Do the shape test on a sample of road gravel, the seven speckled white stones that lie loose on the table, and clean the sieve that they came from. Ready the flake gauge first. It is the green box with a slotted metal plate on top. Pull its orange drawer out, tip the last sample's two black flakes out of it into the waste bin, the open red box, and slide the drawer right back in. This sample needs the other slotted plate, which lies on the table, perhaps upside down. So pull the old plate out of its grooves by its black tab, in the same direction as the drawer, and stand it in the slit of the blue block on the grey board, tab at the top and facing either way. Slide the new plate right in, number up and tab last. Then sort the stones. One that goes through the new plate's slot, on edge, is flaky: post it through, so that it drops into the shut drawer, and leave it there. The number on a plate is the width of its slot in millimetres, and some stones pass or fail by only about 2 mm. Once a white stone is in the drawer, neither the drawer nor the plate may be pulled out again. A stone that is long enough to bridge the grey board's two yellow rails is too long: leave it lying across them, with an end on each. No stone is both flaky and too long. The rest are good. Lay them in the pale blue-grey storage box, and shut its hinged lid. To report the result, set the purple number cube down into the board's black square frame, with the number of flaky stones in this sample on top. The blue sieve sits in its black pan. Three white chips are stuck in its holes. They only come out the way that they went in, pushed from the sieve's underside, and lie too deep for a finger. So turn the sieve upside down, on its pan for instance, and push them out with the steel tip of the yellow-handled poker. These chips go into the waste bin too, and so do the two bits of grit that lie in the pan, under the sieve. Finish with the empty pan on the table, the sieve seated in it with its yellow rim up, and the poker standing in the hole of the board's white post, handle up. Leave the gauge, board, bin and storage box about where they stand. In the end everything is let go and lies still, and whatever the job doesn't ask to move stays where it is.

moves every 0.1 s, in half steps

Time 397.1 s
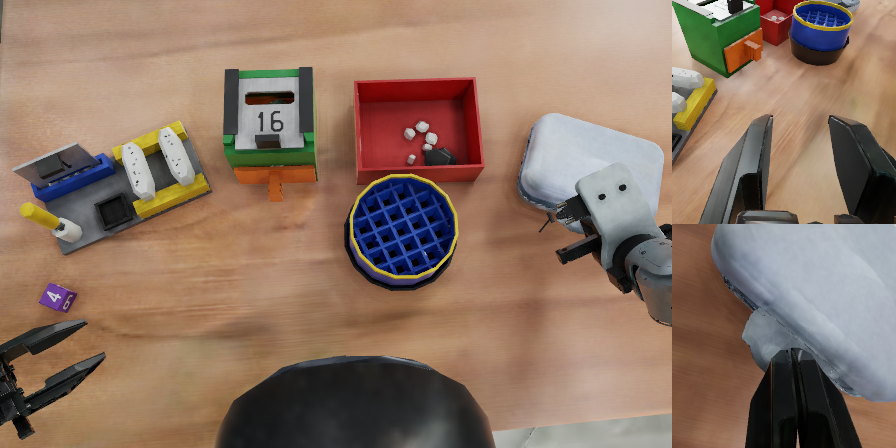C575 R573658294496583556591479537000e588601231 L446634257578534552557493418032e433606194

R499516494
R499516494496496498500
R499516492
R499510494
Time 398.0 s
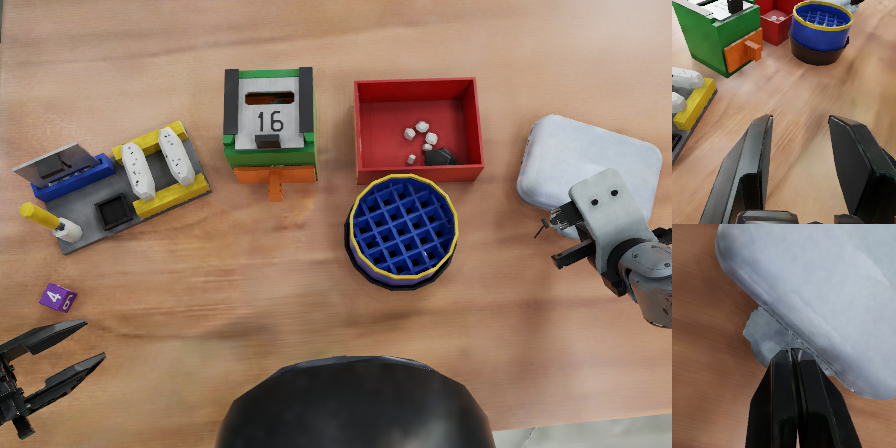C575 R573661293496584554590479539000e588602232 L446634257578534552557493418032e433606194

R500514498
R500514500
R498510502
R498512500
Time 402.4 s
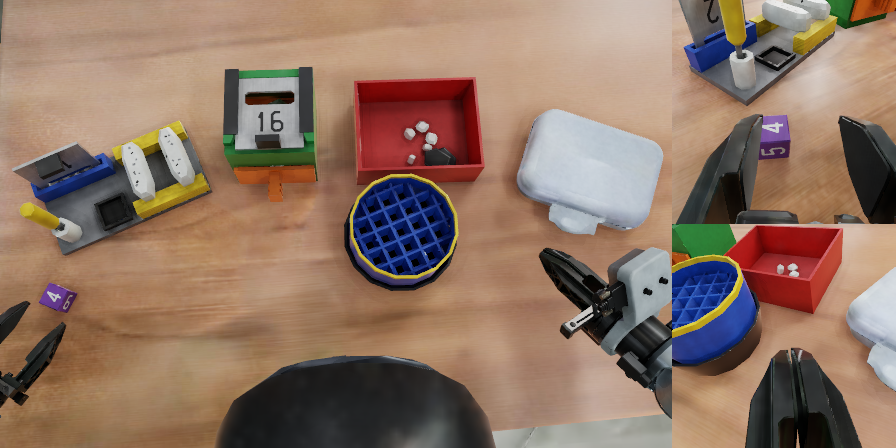C575 R556646281445538574583522551000e584608205 L421658266546530583588498452044e435624204

R510476475506482497500 L496510504500496498500
R510476477506480497500 L494510503500496498500
R510478479506480497500 L496510502e495498506
R508480477504480496540 L496508502498498500500e495494506
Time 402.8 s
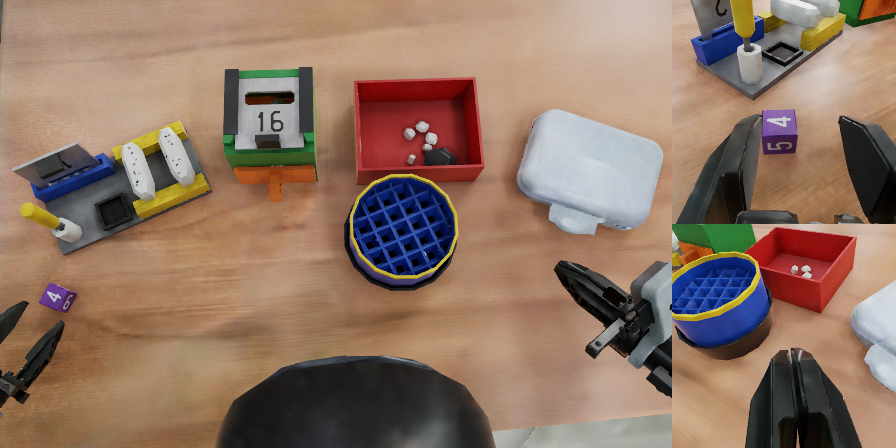C575 R558643277438537569578519560005e584605203 L420660266544529585589497454044e435625205

R507480473505480494540 L496506504500496500500
R507478471505480494540 L495504506500496498500
R507478471504480496520 L495504506500496498500
R506480476502482496507 L496506504
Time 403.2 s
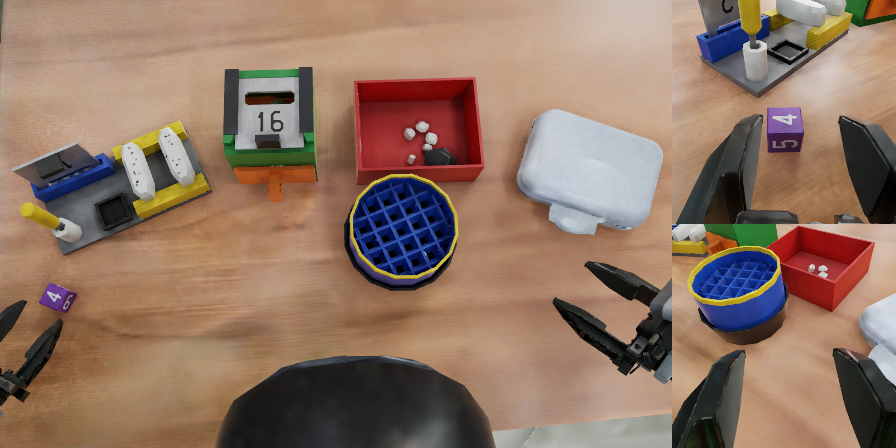C575 R560640272432537563571515569048e584602201 L419660267542529586590497457044e435625206

R504484476502482496500 L496506502500496498500
R502484476502484496500 L496506502
R502486474502484498500 L498504502
R502488476500484498500 L498504504500498500500
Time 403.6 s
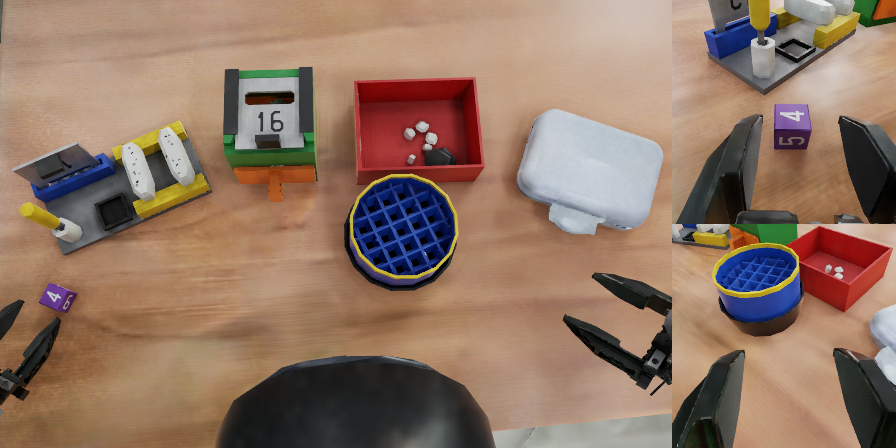C575 R560637268427538556565513575049e584600201 L418661267540529587591496459044e435626207

R502490478500486498500 L500504502
R502490480500488498500 L500504502
R502492484500490498500
R502492484500492498500 L500502502500500500500
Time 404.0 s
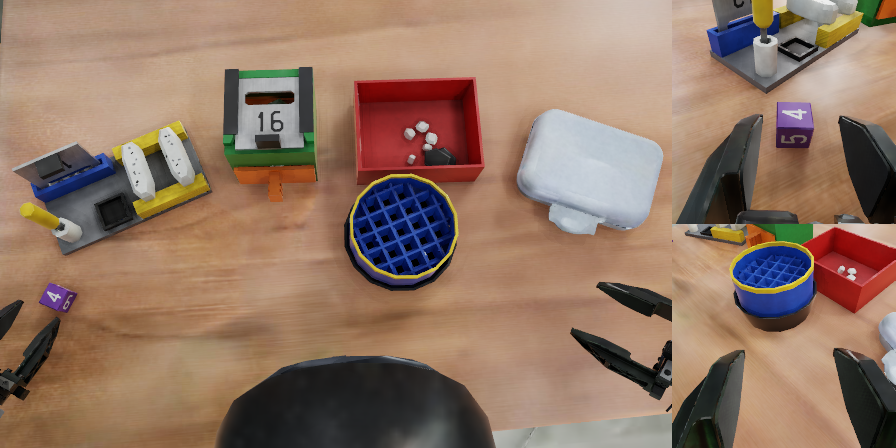C575 R561636265423539552560512579049e584599200 L418661267540528587591496460044e435626207

R502494484500492498500 L502504502
R502494484500492498500 L502502502
R501494486500492500500 L502502502
R501494486500494500500 L500502502
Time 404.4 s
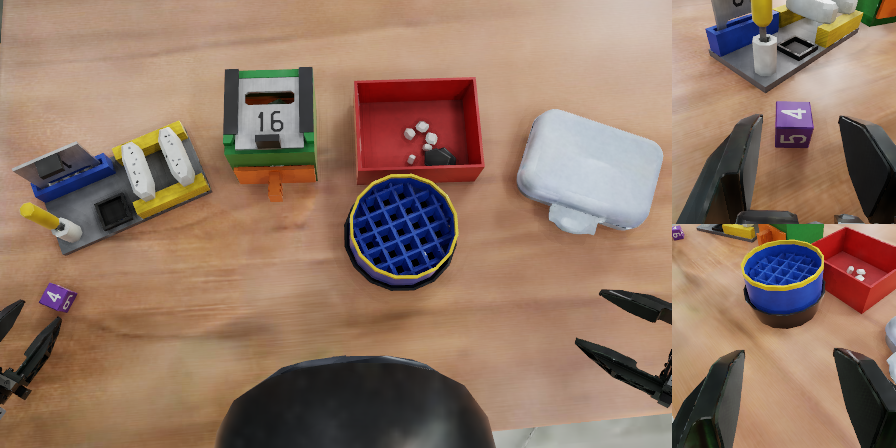C575 R561635263422539548556511582049e584599200 L418662267540528587591496460044e435626207

R501494488500494500500 L498502502500498500500
R501496490
R501496490500494500500
R501496488
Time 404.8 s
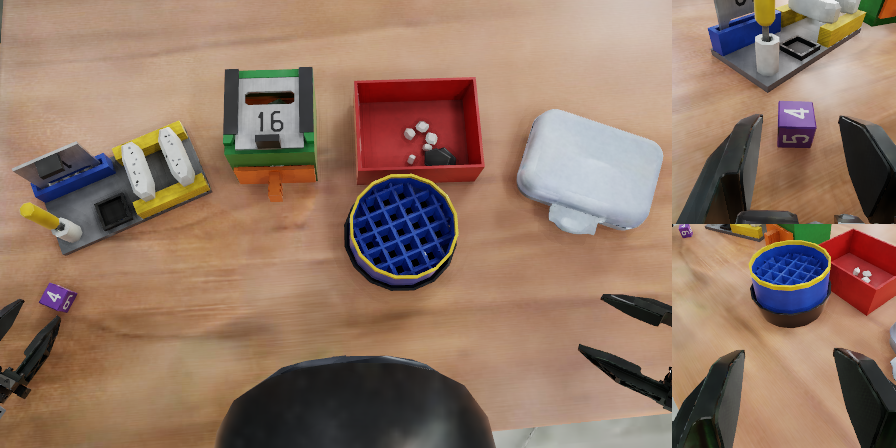C575 R561634262420539546553510584049e584598200 L418662267539528588592496460044e435626207

R503496488500494500500
R501496490
R503496490498494498500
R501496490
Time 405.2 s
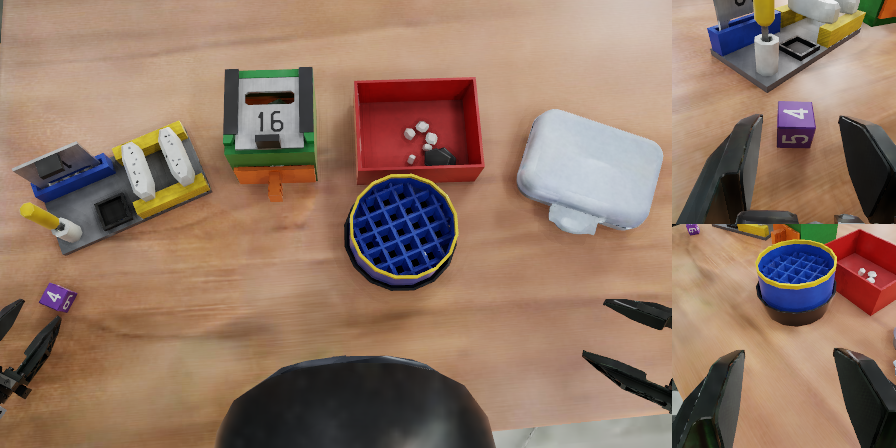C575 R561633261419540543551510586049e584598200 L418662267539528588592496460044e435626207

R501496488500494500500 L500502500
R501496490500494500500
R501496490 L498502500
R501498494
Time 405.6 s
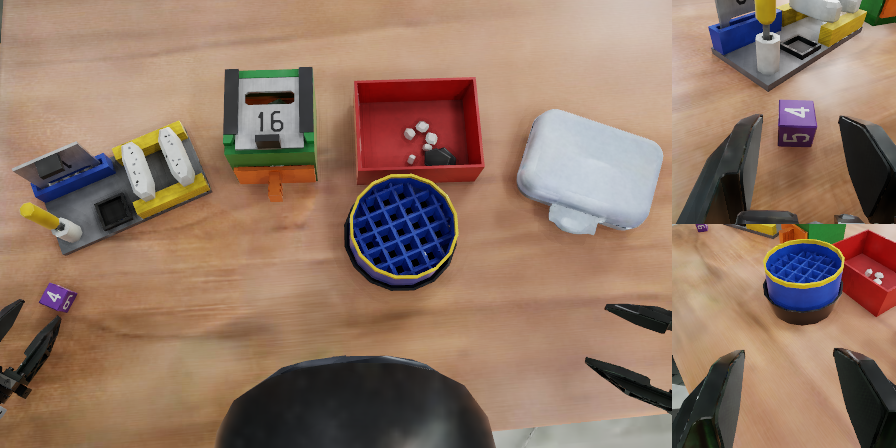C575 R562633259418540541548509587049e584598200 L417662267539528588592495461044e435627208

R500498496e502486502
Re502488502
hold
hold
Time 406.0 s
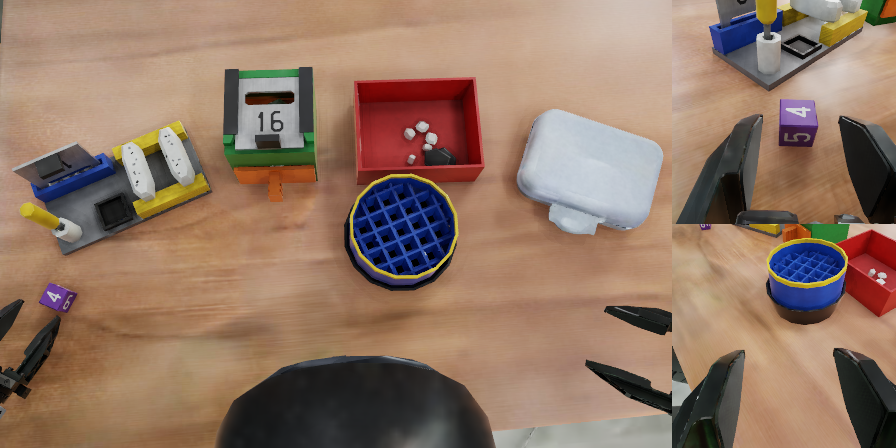C575 R561632259418540540547509588049e584596200 L417662267539528588592496461044e435627208

hold
hold
hold
hold
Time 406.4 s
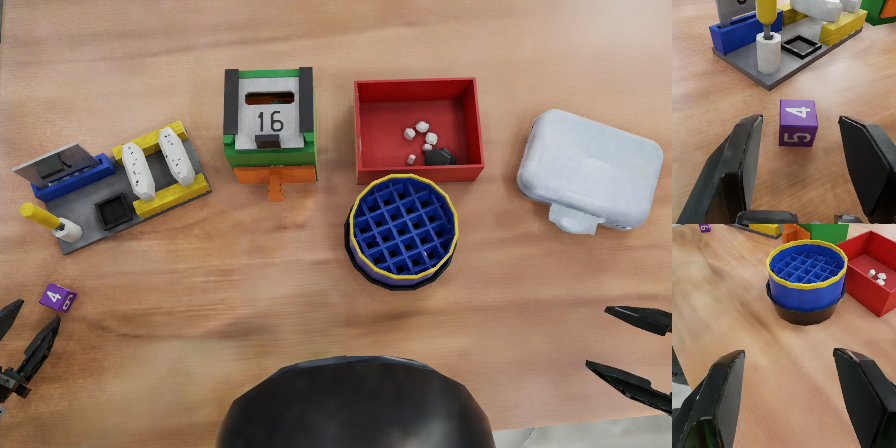C575 R561632259418540540548510587049e584596200 L417662267539528588592496461044e435627208

hold
L503508508
L507516515
L506522519498498500500
L507526515
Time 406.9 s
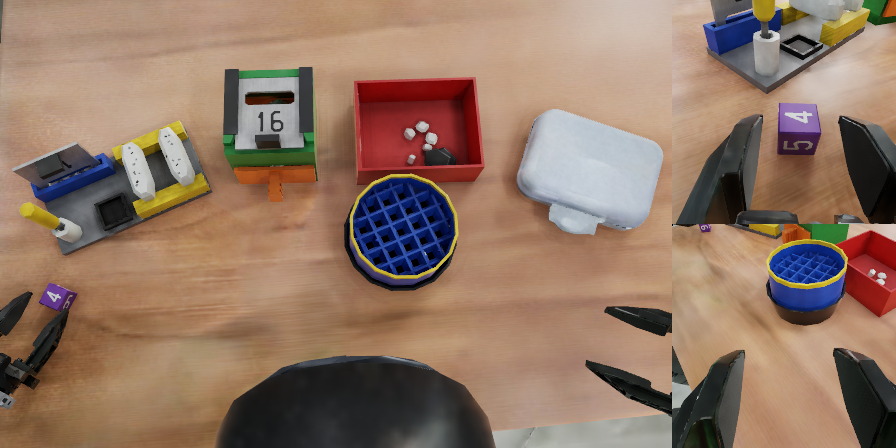C575 R561632259418540540547510587049e584596200 L419665270539528588592495461044e436629211

L505522511
L503520510
L503520508
L503520508
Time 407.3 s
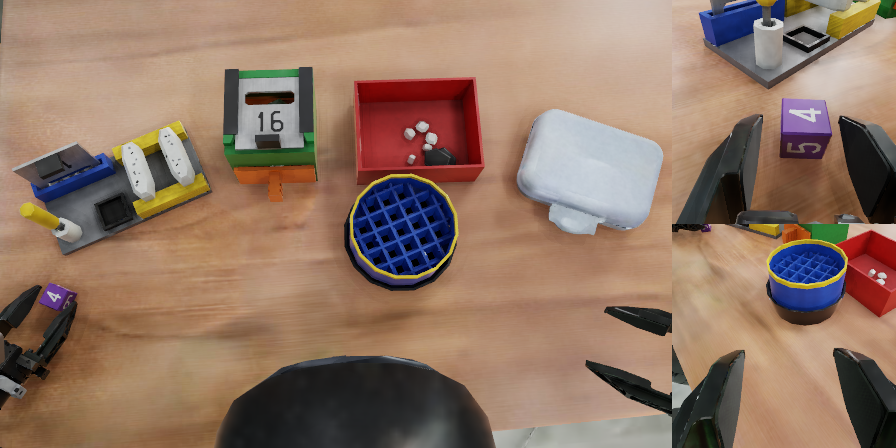C575 R561632259418540540547510587049e584596200 L419668272538528588592495462044e437631214

L502514502498500500460
L500506498498500500460
L500502498498500500470
L502500500500500500475
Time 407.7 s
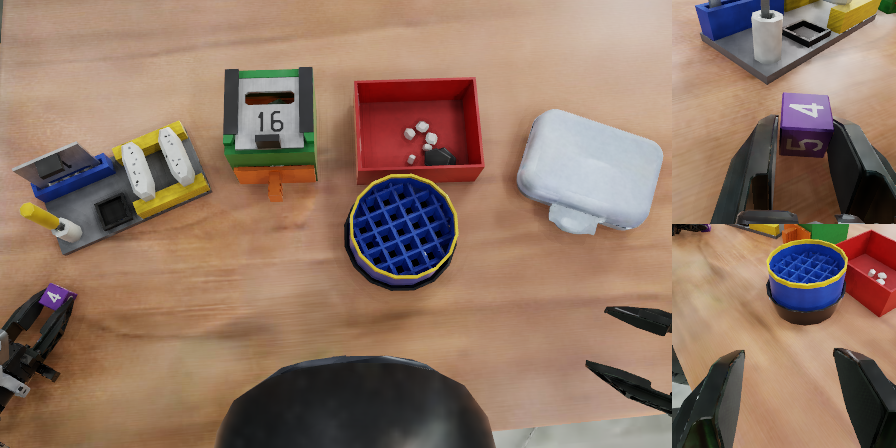C575 R561632259418540540547510587049e584596200 L420669273538529588592495461026e437631215

L502500500500500500476
L500500500500500500476
L502488500
L500476500
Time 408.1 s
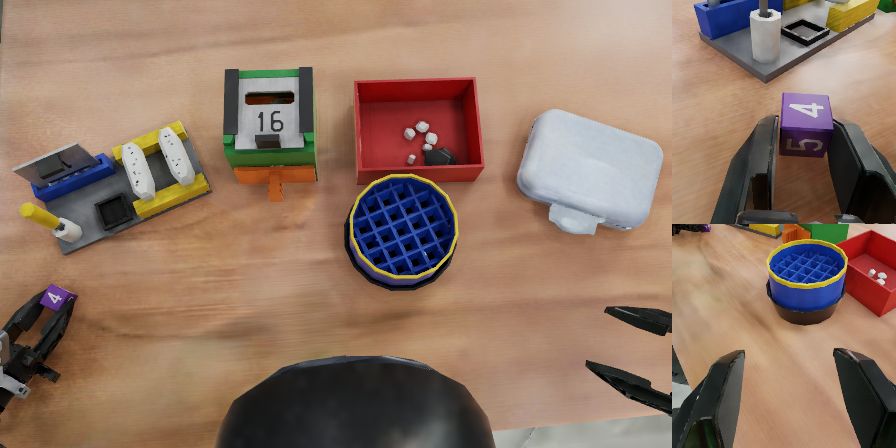C575 R561632259418540540547510587049e584596200 L420669272538530587592495461026e437630214

L502456504
L501440510
L501452512
L501470512506500499490
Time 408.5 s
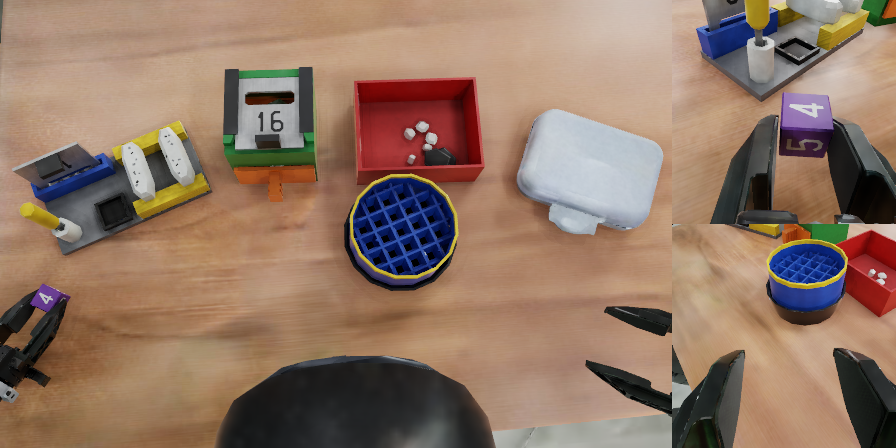C575 R561632259418540540547510587049e584596200 L420662272539530587592494461026e435626207

L497484510
L493490505
L494490503
L494492503
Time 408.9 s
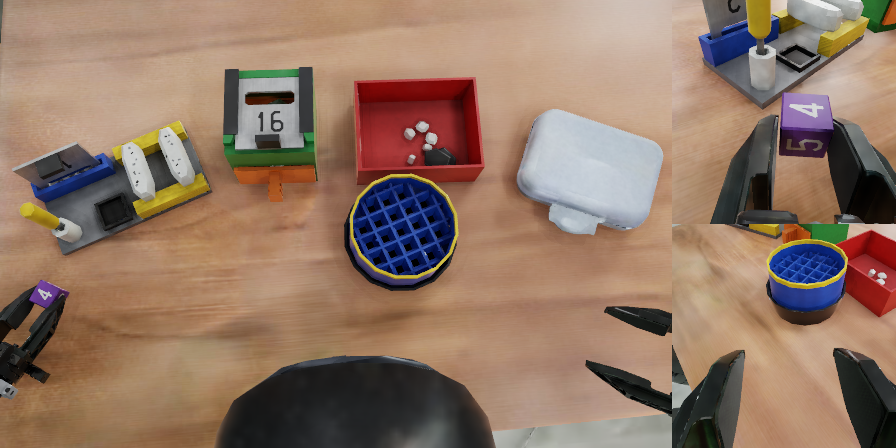C575 R561632259418540540547510587049e584596200 L420661272539529587592495461026e435626207

L496494502
L498496502
hold
hold
